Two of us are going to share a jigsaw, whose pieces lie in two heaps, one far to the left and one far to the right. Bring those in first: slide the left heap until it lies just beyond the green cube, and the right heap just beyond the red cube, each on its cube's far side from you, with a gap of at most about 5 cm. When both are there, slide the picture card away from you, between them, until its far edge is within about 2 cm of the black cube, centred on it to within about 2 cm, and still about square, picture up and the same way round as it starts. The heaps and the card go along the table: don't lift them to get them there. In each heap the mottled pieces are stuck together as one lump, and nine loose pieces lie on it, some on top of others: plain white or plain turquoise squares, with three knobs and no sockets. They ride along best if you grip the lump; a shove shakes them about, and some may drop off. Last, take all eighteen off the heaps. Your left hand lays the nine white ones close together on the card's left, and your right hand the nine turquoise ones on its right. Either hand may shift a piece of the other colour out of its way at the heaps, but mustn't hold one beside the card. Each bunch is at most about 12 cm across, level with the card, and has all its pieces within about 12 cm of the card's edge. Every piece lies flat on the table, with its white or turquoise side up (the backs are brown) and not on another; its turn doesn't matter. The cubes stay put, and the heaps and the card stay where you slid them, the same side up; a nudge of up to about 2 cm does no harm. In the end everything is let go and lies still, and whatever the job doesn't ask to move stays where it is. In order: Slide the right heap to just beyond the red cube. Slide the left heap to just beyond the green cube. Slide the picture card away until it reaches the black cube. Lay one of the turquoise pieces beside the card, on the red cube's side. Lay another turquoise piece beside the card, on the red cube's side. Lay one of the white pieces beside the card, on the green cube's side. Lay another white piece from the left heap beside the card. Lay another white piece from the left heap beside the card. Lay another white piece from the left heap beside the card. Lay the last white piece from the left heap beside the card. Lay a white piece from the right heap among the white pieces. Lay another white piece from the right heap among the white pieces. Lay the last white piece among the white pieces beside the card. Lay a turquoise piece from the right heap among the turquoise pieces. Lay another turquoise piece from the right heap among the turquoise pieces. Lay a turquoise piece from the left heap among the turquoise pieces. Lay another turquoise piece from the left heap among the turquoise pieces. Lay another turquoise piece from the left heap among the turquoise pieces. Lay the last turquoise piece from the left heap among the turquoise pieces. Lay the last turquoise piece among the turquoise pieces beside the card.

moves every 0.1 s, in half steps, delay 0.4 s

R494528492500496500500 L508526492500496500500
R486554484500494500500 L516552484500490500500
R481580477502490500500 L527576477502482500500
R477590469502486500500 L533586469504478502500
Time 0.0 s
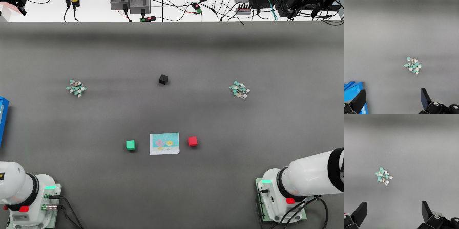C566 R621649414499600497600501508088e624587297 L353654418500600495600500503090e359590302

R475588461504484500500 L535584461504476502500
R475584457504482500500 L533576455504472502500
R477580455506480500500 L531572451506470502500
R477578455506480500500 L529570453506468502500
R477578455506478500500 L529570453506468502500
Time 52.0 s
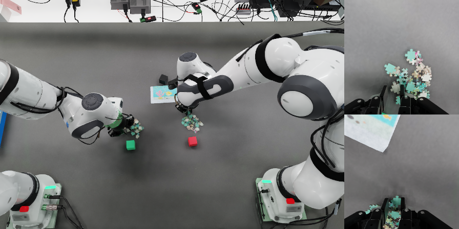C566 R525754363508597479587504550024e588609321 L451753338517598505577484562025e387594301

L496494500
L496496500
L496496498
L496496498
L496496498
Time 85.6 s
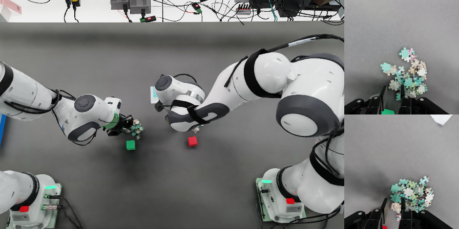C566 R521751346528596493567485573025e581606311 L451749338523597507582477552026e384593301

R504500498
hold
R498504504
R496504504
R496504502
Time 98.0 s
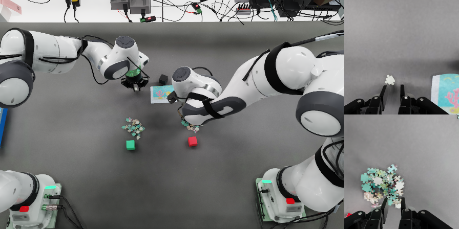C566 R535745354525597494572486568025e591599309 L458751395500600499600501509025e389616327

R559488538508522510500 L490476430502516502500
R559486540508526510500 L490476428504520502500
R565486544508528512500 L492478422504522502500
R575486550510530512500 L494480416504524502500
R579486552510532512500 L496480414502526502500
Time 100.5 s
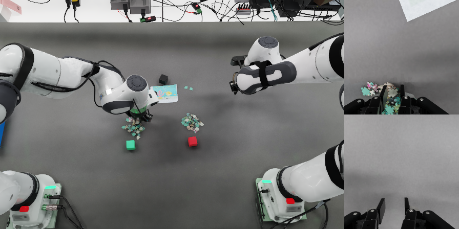C566 R588739386500600499599500516035e614591306 L462751352490599501595510470025e393604312

R495494520 L488488490
R495494520 L486488490
R495494520 L486488494
R498496516 L490492496
R498500512 L496496500
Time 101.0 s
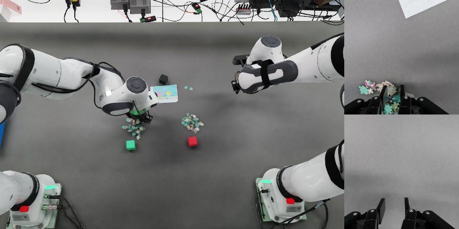C566 R590738386500600500599500516035e615591306 L462752351491600501595509470025e393603312

R498502504
R496506500 L504504500
R496506498 L504506500
R498506498 L504506500
R500506500 L504506500
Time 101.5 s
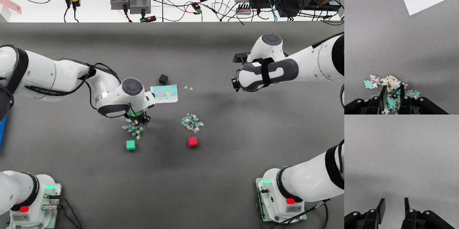C566 R590737389500600501599500516035e615591306 L460750350491600503595509471025e391601309

R502506500 L504506500
R500504502 L504506500
L504506500
L504506500
L504506500
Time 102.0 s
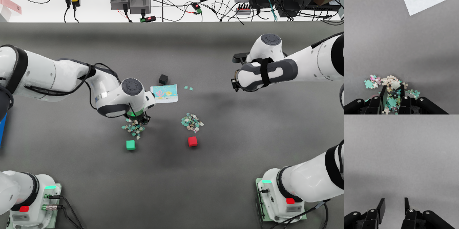C566 R589737388500600501599500516035e615591306 L460749350491600503595509471025e391601309

L504506500
L504506500
L504504502
L504502502
L504500504
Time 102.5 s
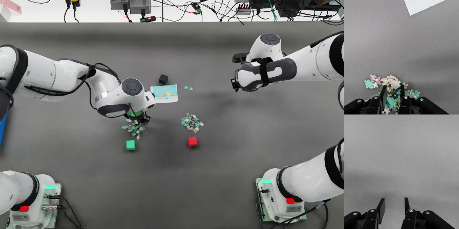C566 R589738389500600500599500516035e614591307 L460750350491600503595509471025e391601309

L504498504
L504498504
hold
hold
hold
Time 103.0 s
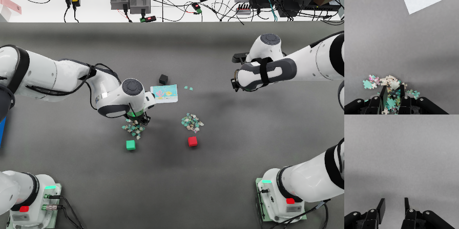C566 R589738389500600500599500516035e614591307 L461750349491600502595509471025e392601310

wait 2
L496506500
L494510500
L492512500
L494512500
L498512502
L500510502
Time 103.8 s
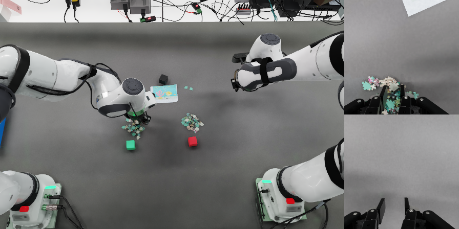C566 R589738389500600500599500516035e614591307 L461750350492600502595509471025e392601310

L502508502
L502508502
L504506504
L504504504
L504502504
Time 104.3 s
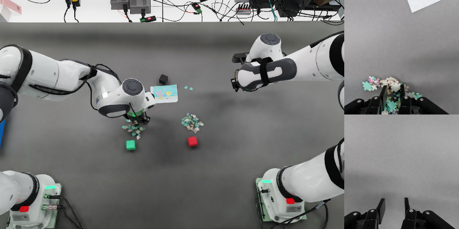C566 R589738389500600500599500516035e614591307 L460752350491600501595509471025e392602311

L504502502
L504502502
hold
hold
hold
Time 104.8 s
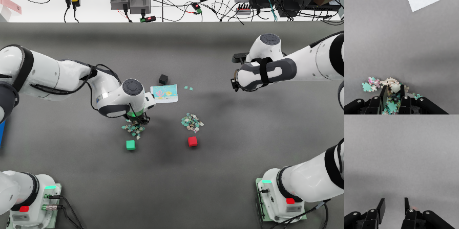C566 R589738389500600500599500516035e614591307 L460753350491600501595509471025e392603311

hold
hold
L498502500
hold
hold
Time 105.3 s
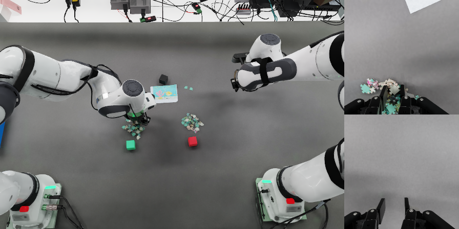C566 R589738389500600500599500516035e614591307 L460753350491600502595509470025e393603311

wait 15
L498500498500500500492
L498500498500500500492
L498500498500500500492
L498502498
L498500498
L498500498
hold
hold
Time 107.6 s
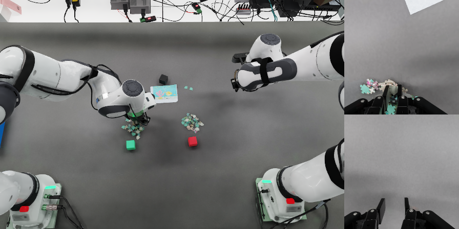C566 R589738388500600500599500516035e614591306 L460753350492600503595509471017e392602311

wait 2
L498492496
L498484496
L498466490
L496450484
L495438474
L491428470
L489434480
L488442490
L490454498
L492464500
L494468500
L496468500
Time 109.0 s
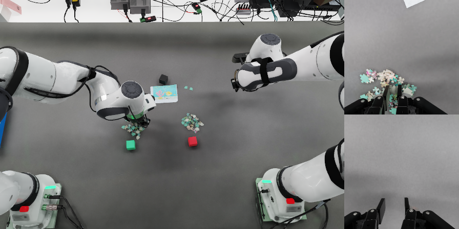C566 R589738388500600500599500516035e615591306 L460749346492600503595509471017e391600308

L496470502
L496474502
L496484500
L498496498
hold
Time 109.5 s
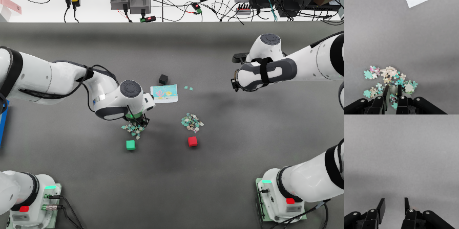C566 R589738388500600500599500516035e615591306 L460747346491600502595509472017e390598306

L502508500
L504506500
L506506502
L506506502
L506506502
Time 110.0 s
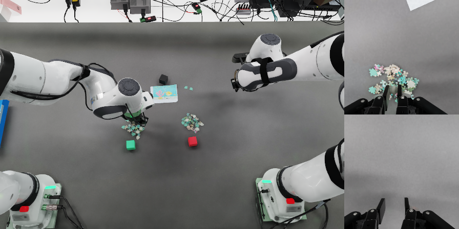C566 R589738388500600500599500516035e615591306 L459744346491600503595509471017e388596304

L506506502
L506506502
L506506502
L507506532500502498500
L508506562498506498500
L510506564
L510510580498510498500
L510512584496516498500
L512512588496520498500
L511510594496522496500
L511512598496524496500
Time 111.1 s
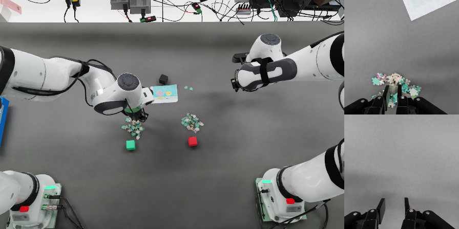C566 R589738388500600500599500516035e615591306 L459743352493600503594508468017e388598306

L511512594496526496500
L513512596494526496500
L515512596494524496500
L518512593494522496500
L520514593496518498500
